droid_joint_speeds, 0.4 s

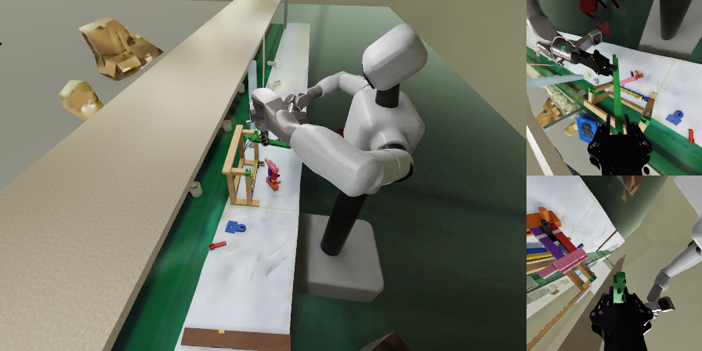R joints 42 70 -58 -115 -88 -29 -35, 332 -42 264, 8 98 -21, -73 20 66, 22. L joints -129 43 118 -98 -30 -29 -56, 411 47 343, 7 -54 -84, -27 80 -54, 31. Camera 303 798 906, 10 -70 -71, -99 -15 0

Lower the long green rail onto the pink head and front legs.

[0.00, 0.00, 0.00, 0.00, 0.00, 0.00, 0.00, 1.00, 0.05, -0.04, 0.01, -0.01, 0.06, 0.03, 0.07, 0.55]
